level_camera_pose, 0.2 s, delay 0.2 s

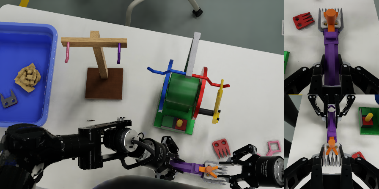R 224 932 133, -66 74 13, 19 0 98, 33. L 111 1005 155, 64 76 -12, -19 0 -98, 29. Camera 1034, 0 93 36, 100 0 0
R556733283434574513519500598033 L528751289564576488481500402029

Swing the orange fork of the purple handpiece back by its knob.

R556733283434574513519500598032 L527754289563576487480500402000
